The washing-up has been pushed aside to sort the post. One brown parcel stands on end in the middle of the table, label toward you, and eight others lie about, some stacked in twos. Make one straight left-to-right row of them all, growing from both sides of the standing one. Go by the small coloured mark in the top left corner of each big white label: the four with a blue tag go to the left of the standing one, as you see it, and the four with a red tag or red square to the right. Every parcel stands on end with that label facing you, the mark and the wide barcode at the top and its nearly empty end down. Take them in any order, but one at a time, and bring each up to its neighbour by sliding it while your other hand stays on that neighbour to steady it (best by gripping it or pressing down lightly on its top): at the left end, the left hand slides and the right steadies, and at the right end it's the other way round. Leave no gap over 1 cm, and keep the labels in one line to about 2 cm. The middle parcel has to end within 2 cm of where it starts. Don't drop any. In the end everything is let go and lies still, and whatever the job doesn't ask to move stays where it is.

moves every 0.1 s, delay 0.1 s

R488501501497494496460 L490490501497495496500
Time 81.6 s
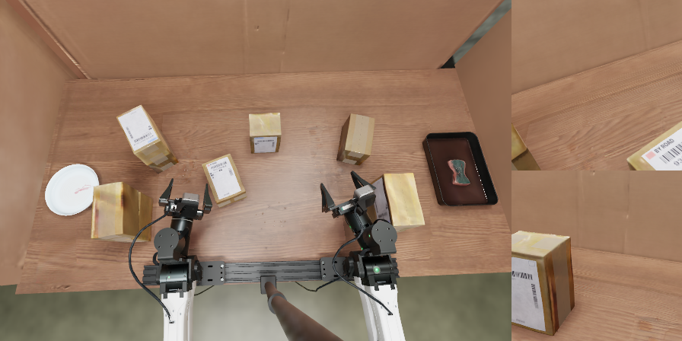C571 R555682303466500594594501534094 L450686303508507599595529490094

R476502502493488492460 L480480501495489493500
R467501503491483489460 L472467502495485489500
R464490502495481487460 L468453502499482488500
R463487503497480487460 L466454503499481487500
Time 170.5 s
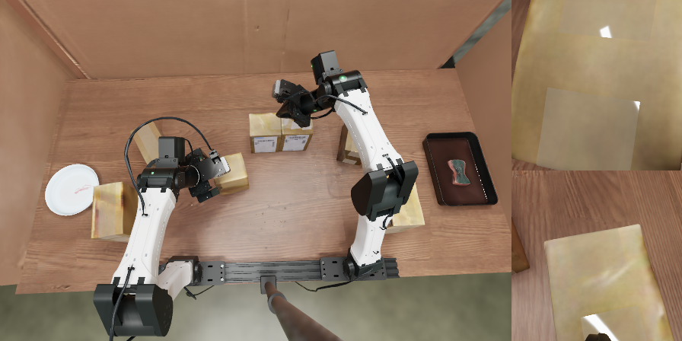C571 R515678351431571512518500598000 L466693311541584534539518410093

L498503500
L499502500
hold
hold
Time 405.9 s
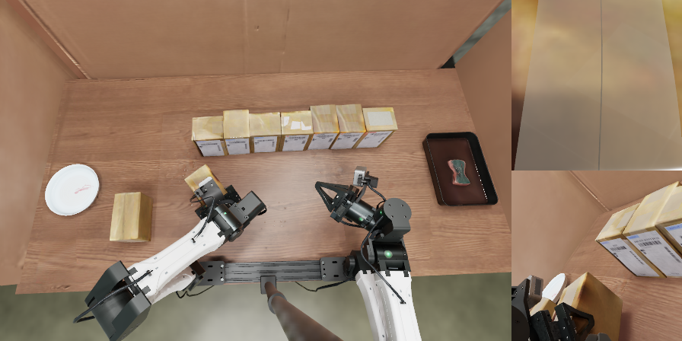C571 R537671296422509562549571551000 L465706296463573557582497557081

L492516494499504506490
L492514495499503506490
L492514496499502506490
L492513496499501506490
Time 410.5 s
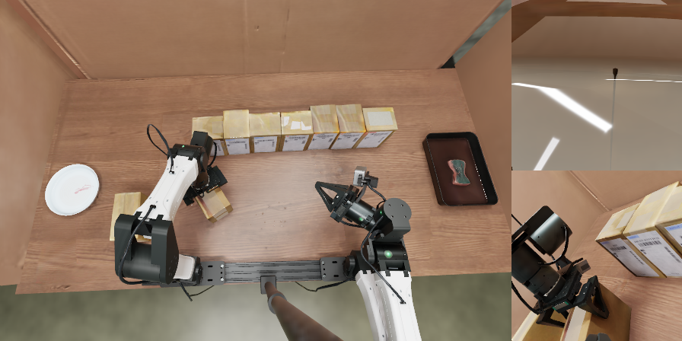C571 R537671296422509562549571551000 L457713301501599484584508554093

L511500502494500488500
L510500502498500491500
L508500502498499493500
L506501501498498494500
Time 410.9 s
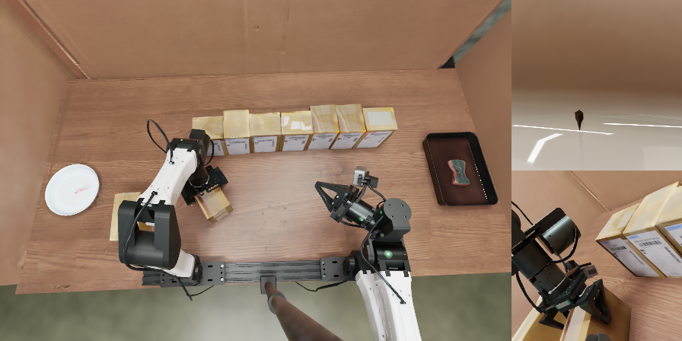C571 R537671296422509562549571551000 L459715300508597478585505552093

L505501501498498494500
L504499502499498495500
L503498502500498496500
L502498503500498496500
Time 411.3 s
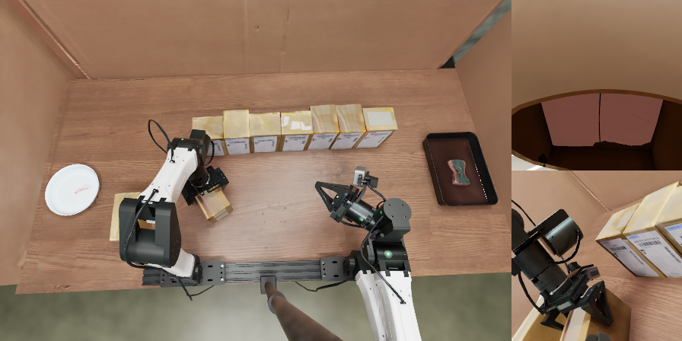C571 R537671296422509562549571551000 L460716300509597476585505552093

L502498503500498496500
L502498503500498496500
L502498502500498497500
L502498502
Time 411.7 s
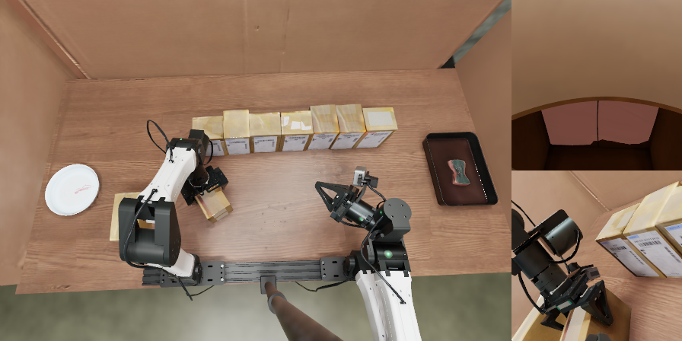C571 R537671296422509562549571551000 L460716300512596476585503553093

L501498502
L501498502
L500498502
L500499502
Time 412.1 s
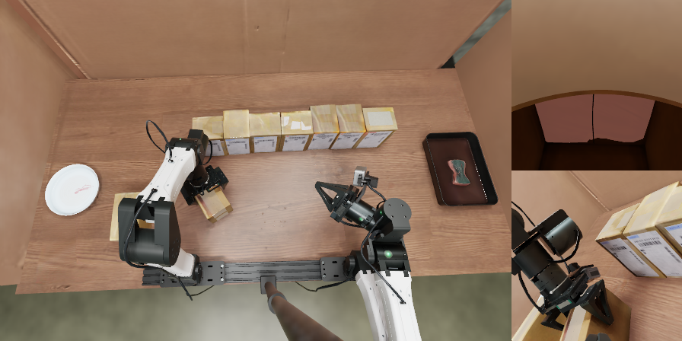C571 R537671296422509562549571551000 L460715300513596476584502554093

hold
hold
hold
hold
L500500500500500500474
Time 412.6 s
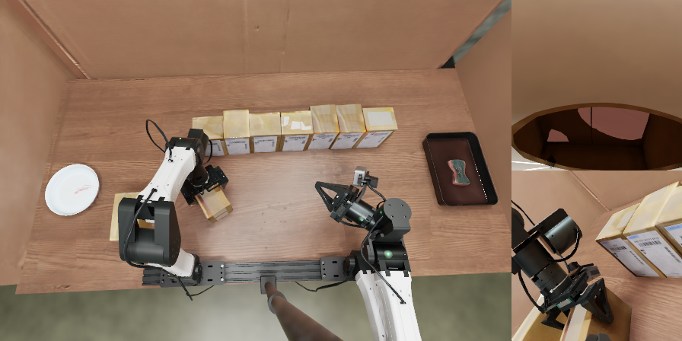C571 R537671296422509562549571551000 L460715301513596477584502554093

L500500500500500500474
L500500500500500500487
L500500500500500500490
L500500500500500500490
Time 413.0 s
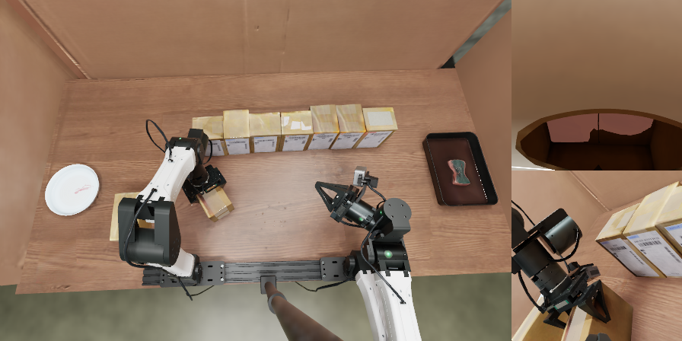C571 R537671296422509562549571551000 L460715301513596476584502554078

L500500500500500500490
L500494500
L500487500
L500482501
L500480502
L493473506507499503490
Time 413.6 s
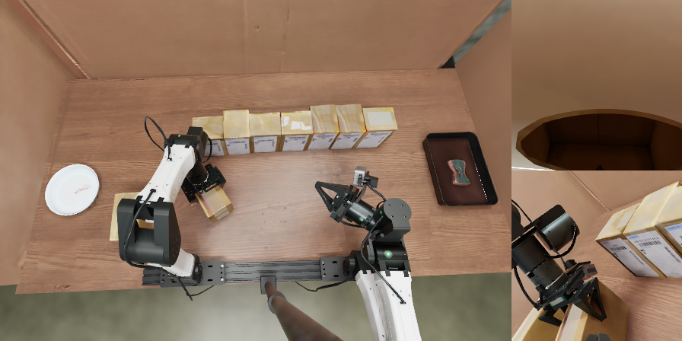C571 R537671296422509562549571551000 L460711300513596474584503554079

L486466509511498505490
L476464513518497509490
L469466515522496513490
L464472515523495517490
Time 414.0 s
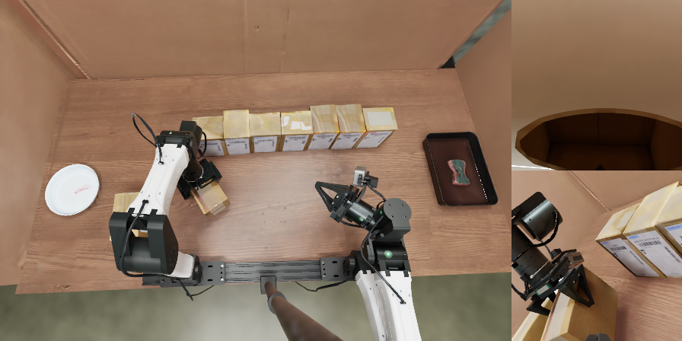C571 R537671296422509562549571551000 L456702303509599486583500556079

L462476515523494518490
L461480512521493519490
L461485507518492520490
L462489506517492520490
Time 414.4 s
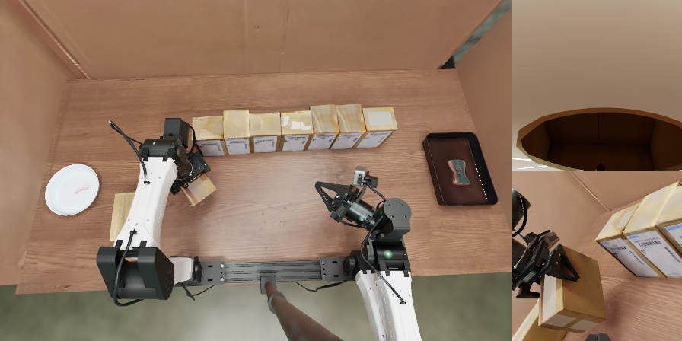C571 R537671296422509562549571551000 L446695311495599513580497560079

L462490507517492521490
L463491507517491521490
L463492507517491522490
L462495505517490522490
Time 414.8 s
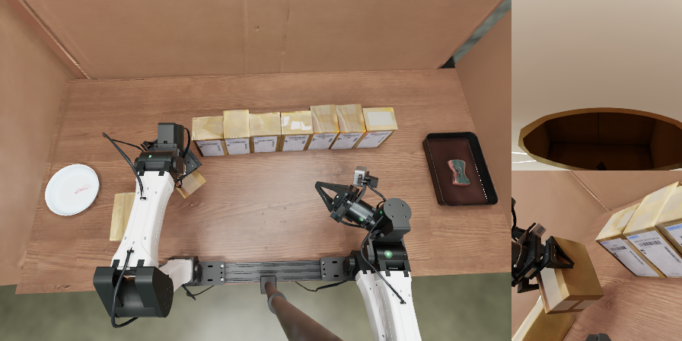C571 R537671296422509562549571551000 L438693317477592532576496565079

L462497503516489522490
L461498500515488522490
L460499498515487522490
L461500496514486522490
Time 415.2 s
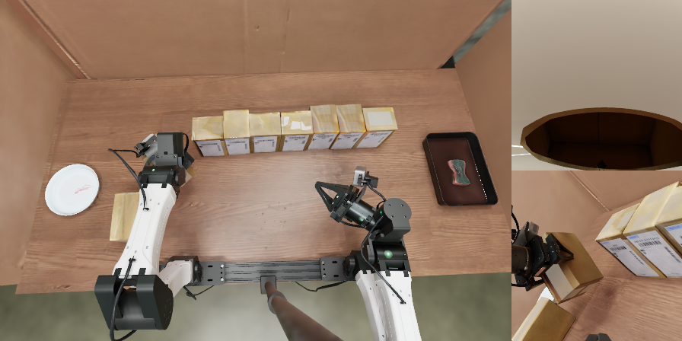C571 R537671296422509562549571551000 L428693322459578548570494571079

L462501495513486523490
L465503495511486524490
L467504494509485525490
L473509496506484525490
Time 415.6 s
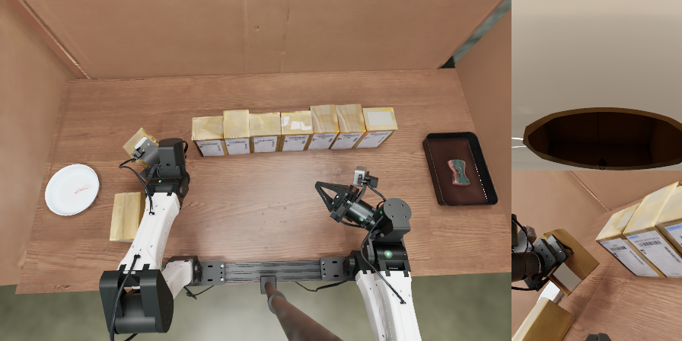C571 R537671296422509562549571551000 L420693326440557556562490578079

L480515498503484525490
L489522497502484525490
L497524496501485524490
L498520489497488518490
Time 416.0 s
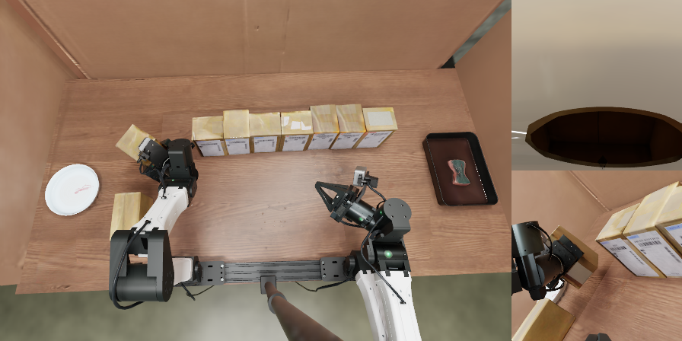C571 R537671296422509562549571551000 L416699332423536552553492584079

L497517484495490514490
L497512485498492510490
L500514487498494508490
L501515486496496506490
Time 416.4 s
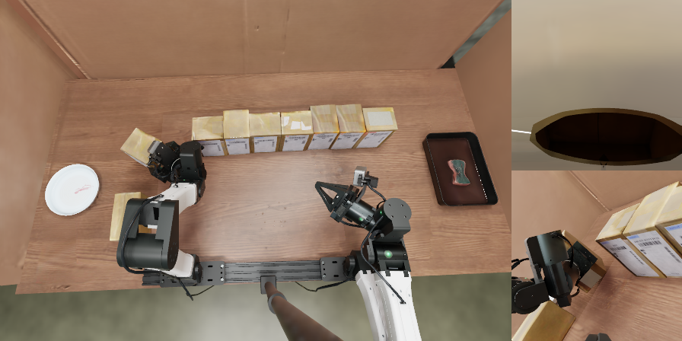C571 R537671296422509562549571551000 L415705331417530546548497588079

L501512487496497505490
L501509488497498505490
L501508489498498504490
L501509488497498504490
